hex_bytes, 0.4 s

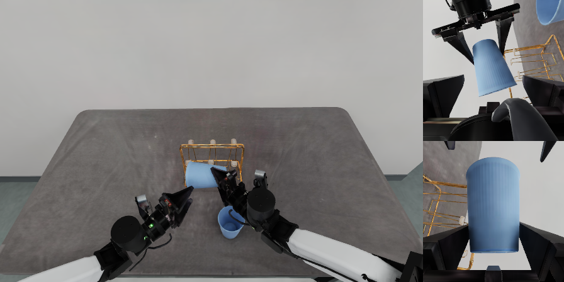R 1 567 351, -60 12 79, -15 -99 3, 64. L -76 576 292, 70 2 72, -11 99 9, 88. Camera 788, -2 76 65, 100 2 0

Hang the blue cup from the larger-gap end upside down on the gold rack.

79A84B8A9A5E83D572BAF8E18AA7AC7AA968B3A011
